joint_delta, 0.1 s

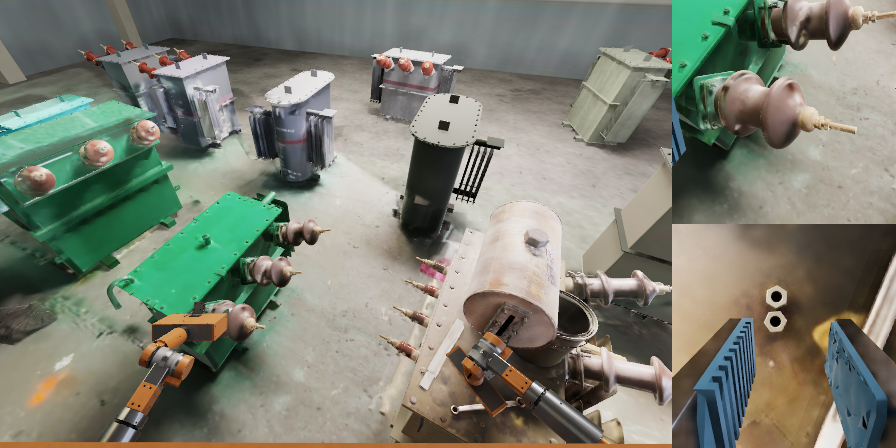R joints 117 -65 -138 -79 12 87 101, 356 -401 53, 17 -38 -91, -89 -45 2, 28. L joints -80 -87 103 -100 14 45 -20, 522 387 163, 73 0 -69, 1 -100 0, 88. Torso joints 490. Base. Camera 59 1 969, 73 0 -68, 0 -100 0

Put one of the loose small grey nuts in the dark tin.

R506490488507488500525499 B500500500
